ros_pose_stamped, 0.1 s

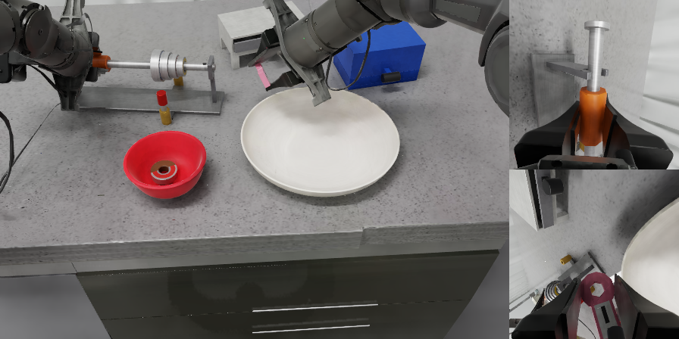R 454 -68 77, 38 57 -73, -63 -42 -65, 36. L 505 201 71, 71 -5 -70, 70 -10 71, 24. Camera -133 -34 480, 69 -1 -72, -4 -100 -2
right_pose: {position: {x: 0.4537, y: -0.0684, z: 0.0768}, orientation: {x: -0.840, y: 0.399, z: -0.050, w: 0.364}}
right_gripper: {position: 0.0361}
left_pose: {position: {x: 0.5054, y: 0.2006, z: 0.0714}, orientation: {x: 0.690, y: 0.614, z: 0.268, w: 0.276}}
left_gripper: {position: 0.0239}

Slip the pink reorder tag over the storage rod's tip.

right_pose: {position: {x: 0.4630, y: -0.0482, z: 0.0935}, orientation: {x: -0.782, y: 0.465, z: -0.011, w: 0.416}}
right_gripper: {position: 0.0000}
left_pose: {position: {x: 0.5052, y: 0.2006, z: 0.0715}, orientation: {x: 0.690, y: 0.613, z: 0.268, w: 0.276}}
left_gripper: {position: 0.0000}
